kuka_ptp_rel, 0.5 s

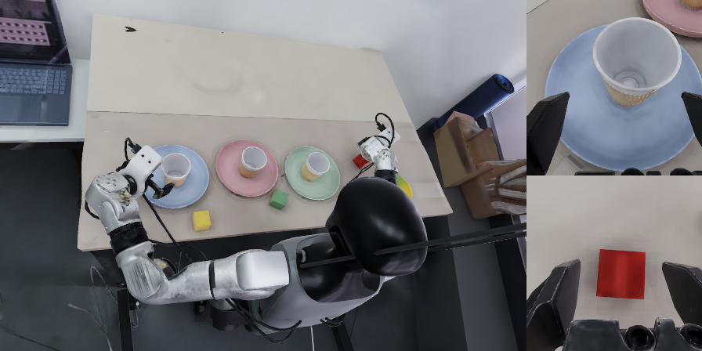R joints -51 -42 0 37 81 37 -68, 369 -358 63, 33 -56 -76, -87 -50 0, 58. L joints -6 70 17 18 -29 19 -74, 278 296 93, 55 -58 -60, -72 -69 1, 82. Camera -80 304 806, 42 -32 -85, -14 -95 29

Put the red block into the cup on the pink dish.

R: PTP_REL {A1 0.42, A2 1.73, A3 1.91, A4 5.25, A5 -3.27, A6 -3.76, A7 5.95}
R: GRIP(56.5)
L: PTP_REL {A1 3.92, A2 9.69, A3 2.24, A4 -16.55, A5 -4.16, A6 9.18, A7 -1.28}
L: GRIP(56.2)
